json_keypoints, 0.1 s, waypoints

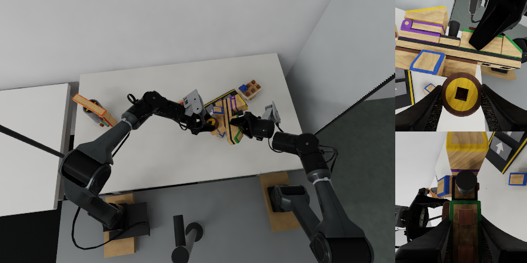R 241 -152 212, 44 73 -52, -28 -44 -85, 31. L 261 -59 206, -14 -81 -57, -93 -10 36, 51. Camera -46 -5 908, 37 -2 -93, -9 -100 -2
{"right": {"points": [188.7, -239.6, 274.9, 248.3, -140.4, 234.0, 234.0, -163.0, 190.4]}, "left": {"points": [277.0, 38.7, 274.0, 227.7, -62.1, 218.6, 293.4, -55.3, 193.0]}}

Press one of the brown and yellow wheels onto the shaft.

{"right": {"points": [190.0, -240.9, 271.9, 245.9, -149.8, 216.5, 240.2, -158.7, 199.6]}, "left": {"points": [280.8, 41.2, 280.3, 255.8, -59.9, 219.0, 282.6, -56.0, 208.6]}}
